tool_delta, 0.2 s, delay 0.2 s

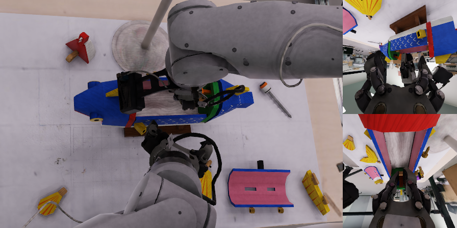R 222 711 258, 22 98 4, -14 -1 99, 10. L 198 684 162, 26 77 58, -91 0 41, 89. Camera 852, 26 92 28, 96 -27 0

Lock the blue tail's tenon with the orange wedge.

R493501483500500500490 L500500500500500500501
